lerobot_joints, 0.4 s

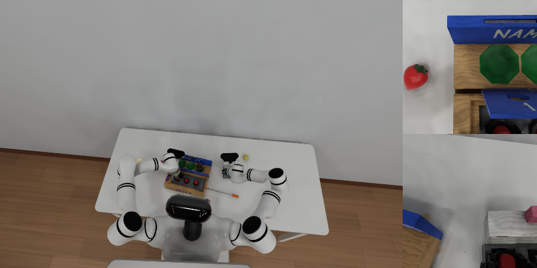R joints 59 80 14 84 50 -45 -103, 414 -190 65, 38 3 -93, 9 -100 0, 32. L joints -69 -90 155 75 107 61 -234, 356 125 73, 10 -2 -99, -21 -98 0, 32. Camera -112 -28 1396, 51 1 -86, 4 -100 1
{"right_j1.pos": 58.6, "right_j2.pos": 80.4, "right_j3.pos": 13.9, "right_j4.pos": 84.0, "right_j5.pos": 50.4, "right_j6.pos": -44.6, "right_j7.pos": -103.4, "right_grip.pos": 51, "left_j1.pos": -69.0, "left_j2.pos": -90.2, "left_j3.pos": 155.0, "left_j4.pos": 74.7, "left_j5.pos": 106.7, "left_j6.pos": 61.0, "left_j7.pos": -234.4, "left_grip.pos": 51}

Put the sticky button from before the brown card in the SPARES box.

{"right_j1.pos": 58.6, "right_j2.pos": 80.4, "right_j3.pos": 13.9, "right_j4.pos": 84.0, "right_j5.pos": 50.4, "right_j6.pos": -44.6, "right_j7.pos": -103.4, "right_grip.pos": 72, "left_j1.pos": -68.5, "left_j2.pos": -89.9, "left_j3.pos": 155.0, "left_j4.pos": 75.0, "left_j5.pos": 107.0, "left_j6.pos": 60.5, "left_j7.pos": -234.3, "left_grip.pos": 73}
